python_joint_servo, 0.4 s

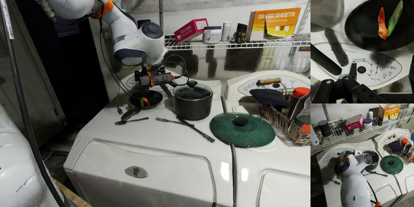R joints -9 -2 7 -133 61 151 -90, 608 28 161, 51 41 -76, -64 77 -1, 80. Camera -17 -374 460, 74 45 -50, 48 -87 -6
arm.servo_j([-0.149, -0.033, 0.118, -2.318, 1.058, 2.631, -1.579])
arm.gripper.move(0.080)

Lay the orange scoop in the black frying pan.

arm.servo_j([-0.173, -0.139, 0.113, -2.300, 0.654, 2.506, -1.176])
arm.gripper.move(0.084)
